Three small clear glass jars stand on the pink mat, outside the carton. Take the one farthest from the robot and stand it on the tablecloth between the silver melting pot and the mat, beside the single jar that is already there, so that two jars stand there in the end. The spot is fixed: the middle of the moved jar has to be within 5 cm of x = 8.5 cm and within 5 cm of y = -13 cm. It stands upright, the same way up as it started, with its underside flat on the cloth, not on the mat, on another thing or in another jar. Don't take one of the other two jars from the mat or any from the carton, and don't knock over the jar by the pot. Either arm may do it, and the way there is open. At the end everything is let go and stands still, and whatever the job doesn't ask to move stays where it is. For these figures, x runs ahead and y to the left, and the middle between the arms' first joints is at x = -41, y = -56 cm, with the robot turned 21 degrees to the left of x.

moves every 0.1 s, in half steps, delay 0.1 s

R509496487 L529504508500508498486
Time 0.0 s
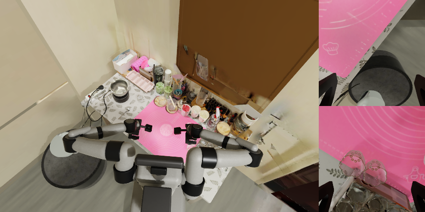C559 R549797366499600499507501600089e601709310 L461795374500600501490501400089e402709326

R520494474 L553508516498514496486
R530492468 L572508521498518496492
R537490461e496446450 L570508523498518496500
R540486453e491438440 L570506523498518496500e540512553
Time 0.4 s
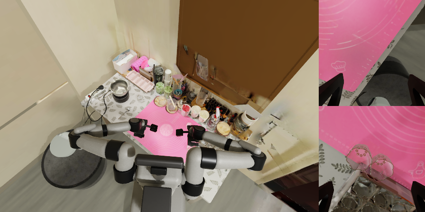C559 R552795361499600499506501600089e602705304 L473796376504600500481500402074e405713333

R549480458 L568508521498518496500e544510551
R552478466 L574504522500518496500
R544484452 L574506522500518496500
R544484452 L572508521498518496500
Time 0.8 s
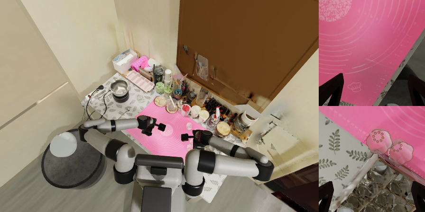C559 R559792352498600498506502600089e600695291 L486798380506600498470499405074e413717342

R549484454 L570506523498518496500
R546484452 L572504525498518496500
R546484450 L572502527500518494500
R544482452 L572504525500518494500
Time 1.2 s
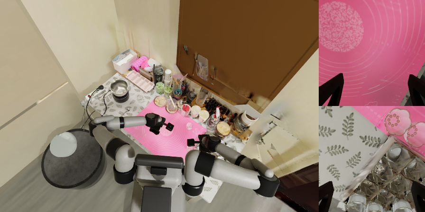C559 R567789343499600499506501600089e595688277 L501800383508600494458498409074e422721350

R546482450e461496407 L572506523498518496500
R544484448e458508403 L572506523498518496500
R548480466e462512417 L574506520498518494500
R543476485506500496500 L572508521498516494500
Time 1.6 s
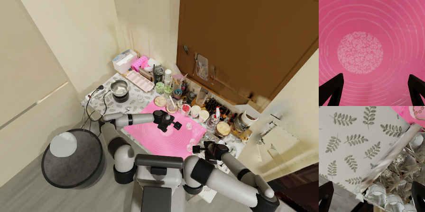C559 R574787333497600498506502600089e588686261 L515801387510599492447499416074e433725356

R534488473 L570508521498516496500
R520496476 L572508521498518496500
R511500489 L574508520498518494500
R504502496e499516486 L572510519496516494500
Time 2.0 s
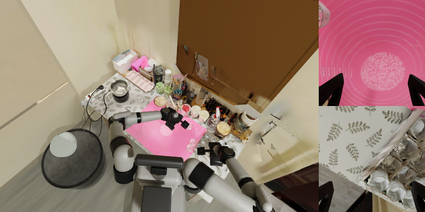C559 R579784330499600500506500600089e584687253 L529802391512599490437500423074e444729359

R504502496e499518484 L570514519496514496500
R504498504 L570516521498512498500
R504496506 L565516515498510498500
R500504496 L545510507498508498500
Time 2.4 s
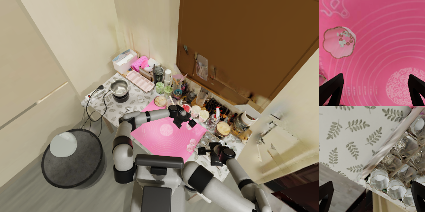C559 R580784330499600500507500600089e583688251 L543805395514598487430500429074e457733361

L533510508
L529514512
L525516512
L526510504
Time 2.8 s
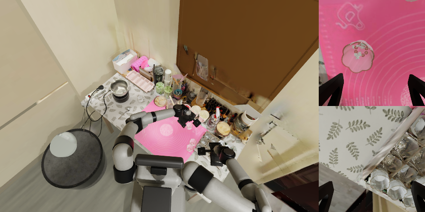C559 R580784330499600500507500600089e584689251 L550807397514598486428501431074e466735361

Re499510492 L519508507
Re499512492 L513508507
R500498502 L506508506
L506506506
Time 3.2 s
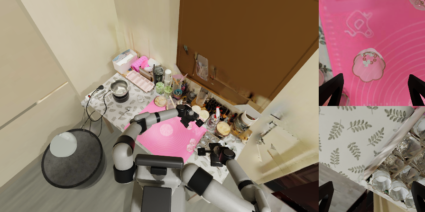C559 R580784329499600499506501600089e584690250 L555808397514598486428501431074e471735360

L504506506
L504508506
L504508506
L502506504
